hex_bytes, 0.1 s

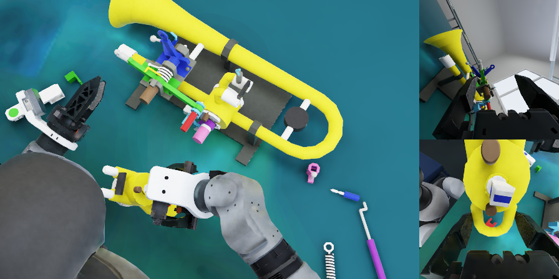R -79 849 229, -69 70 21, 17 -12 98, 67. L -181 776 395, 60 -24 77, 9 -93 -36, 67. Camera 949, 0 93 36, 100 0 0

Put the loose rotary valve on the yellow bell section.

8008008008008008006B47D48A87F572D76A97E312
